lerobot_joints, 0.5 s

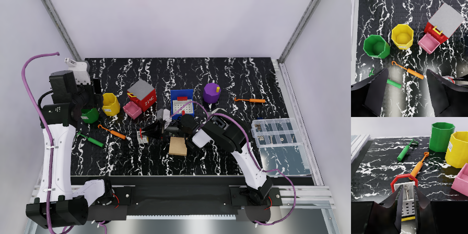R joints 48 131 55 83 -41 6, 257 156 89, 1 100 9, 100 -1 0, 11. L joints 6 62 75 -49 4 3, 299 326 289, 81 0 -58, 0 -100 0, 61. Camera -176 11 952, 51 1 -86, 0 -100 -1
{"right_j1.pos": 48.0, "right_j2.pos": 130.6, "right_j3.pos": 55.3, "right_j4.pos": 82.7, "right_j5.pos": -41.1, "right_j6.pos": 5.9, "right_grip.pos": 13, "left_j1.pos": 5.7, "left_j2.pos": 62.0, "left_j3.pos": 74.8, "left_j4.pos": -48.8, "left_j5.pos": 4.4, "left_j6.pos": 3.1, "left_grip.pos": 71}

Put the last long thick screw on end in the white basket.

{"right_j1.pos": 45.3, "right_j2.pos": 127.1, "right_j3.pos": 50.3, "right_j4.pos": 83.0, "right_j5.pos": -43.8, "right_j6.pos": 6.6, "right_grip.pos": 12, "left_j1.pos": 5.7, "left_j2.pos": 62.0, "left_j3.pos": 74.8, "left_j4.pos": -48.8, "left_j5.pos": 4.4, "left_j6.pos": 3.1, "left_grip.pos": 72}
